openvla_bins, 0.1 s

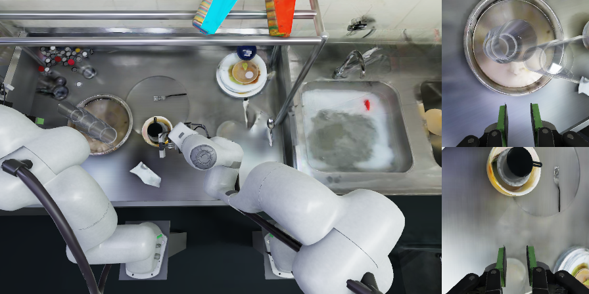R -138 -38 958, -28 -19 94, -5 -98 -21, 28. L -736 -108 965, 36 6 93, 91 18 -37, 29. Camera 1140, -1 -32 -95

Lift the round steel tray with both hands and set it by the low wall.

120 128 131 129 127 121 82 124 126 132 128 129 128 86
